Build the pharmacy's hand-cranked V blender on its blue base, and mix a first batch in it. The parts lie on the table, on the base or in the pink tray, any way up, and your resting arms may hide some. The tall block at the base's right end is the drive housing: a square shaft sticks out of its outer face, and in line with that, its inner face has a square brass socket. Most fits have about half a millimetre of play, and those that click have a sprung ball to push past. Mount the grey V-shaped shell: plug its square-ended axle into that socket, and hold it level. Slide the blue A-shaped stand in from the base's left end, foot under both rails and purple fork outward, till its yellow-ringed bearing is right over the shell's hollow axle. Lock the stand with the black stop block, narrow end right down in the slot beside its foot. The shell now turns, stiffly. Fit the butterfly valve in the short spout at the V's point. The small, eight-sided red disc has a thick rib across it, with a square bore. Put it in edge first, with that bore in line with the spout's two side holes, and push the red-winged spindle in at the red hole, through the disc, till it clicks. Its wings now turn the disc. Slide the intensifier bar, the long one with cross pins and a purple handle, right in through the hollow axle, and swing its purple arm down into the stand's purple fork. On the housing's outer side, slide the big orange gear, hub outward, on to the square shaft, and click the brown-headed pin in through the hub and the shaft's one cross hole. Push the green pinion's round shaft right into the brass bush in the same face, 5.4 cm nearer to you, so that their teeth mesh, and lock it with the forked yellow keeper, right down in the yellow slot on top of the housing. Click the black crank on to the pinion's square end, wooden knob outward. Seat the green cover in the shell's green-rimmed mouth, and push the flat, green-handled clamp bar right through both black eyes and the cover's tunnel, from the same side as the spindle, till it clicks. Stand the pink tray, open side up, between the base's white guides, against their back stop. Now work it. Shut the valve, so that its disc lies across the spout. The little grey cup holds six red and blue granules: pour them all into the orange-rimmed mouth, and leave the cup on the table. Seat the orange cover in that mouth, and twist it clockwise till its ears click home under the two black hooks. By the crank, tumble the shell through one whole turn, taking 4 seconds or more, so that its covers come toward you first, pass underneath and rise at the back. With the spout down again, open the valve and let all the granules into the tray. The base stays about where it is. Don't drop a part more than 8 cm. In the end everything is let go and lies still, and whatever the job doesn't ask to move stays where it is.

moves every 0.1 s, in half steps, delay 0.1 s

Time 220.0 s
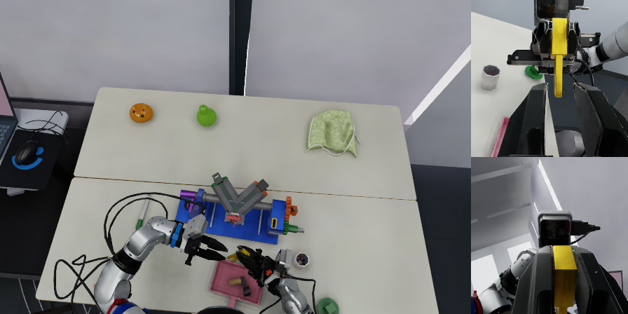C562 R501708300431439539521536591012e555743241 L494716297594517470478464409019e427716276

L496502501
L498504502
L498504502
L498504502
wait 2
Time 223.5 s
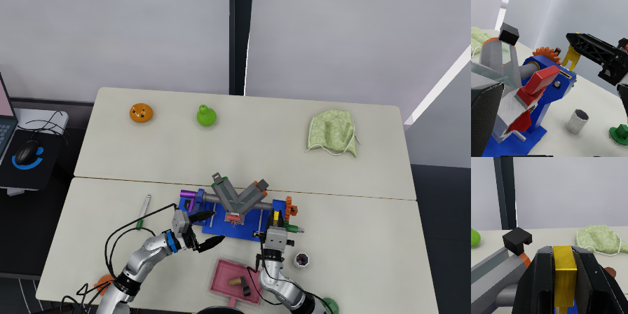C562 R530721329516499599599499484012e554740258 L491724319593496537533465413081e425731264

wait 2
R502502500500500502490
R502504500498500502490
R502506500
R502508500
R500514500
R500514500
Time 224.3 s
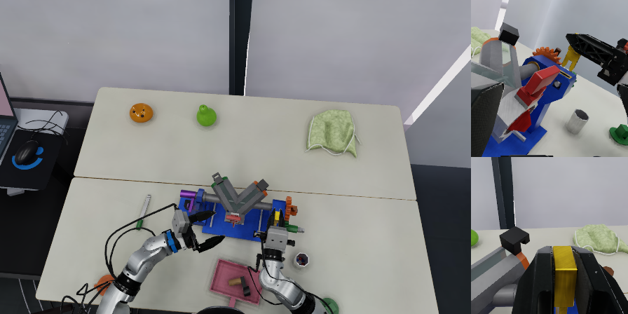C562 R531722329516499599599500484012e554740258 L491724319593496537533465413081e425731264

R498514500
R496514499
R496516499
R496518499
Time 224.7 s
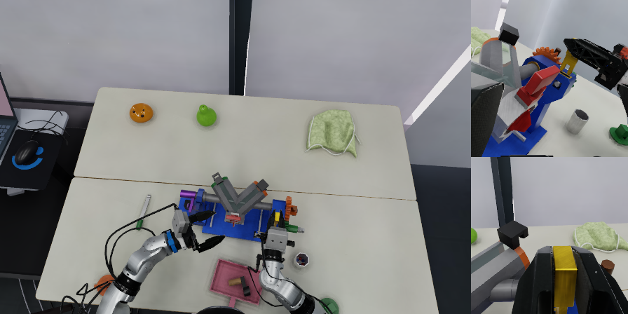C562 R531724329517499599599499483012e554741256 L491724319593496537533465413081e425731264

R496518497498500502490
R498522498
R498520498
R498520500
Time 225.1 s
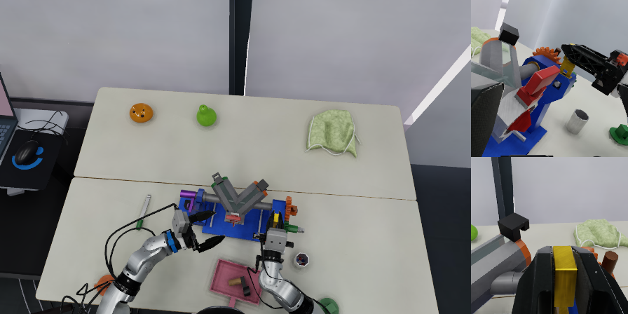C562 R531726329516500599599500484012e554741255 L491724319593496537533465413081e425731264

R498520500
R498520500
R498516498
R498518498
